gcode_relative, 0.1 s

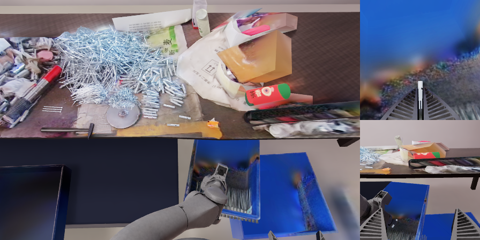R 340 -263 340, 93 -2 -36, -2 -100 -1, 119. L 588 -127 27, 48 -21 -85, -40 -92 0, 6. Camera 329 50 964, 52 -2 -86, -2 -100 1

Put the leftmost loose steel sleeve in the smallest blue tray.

T2 G91 G1 X0.8 Y0.7 Z0.4 A0.0 B0.0 C0.0 S0.0
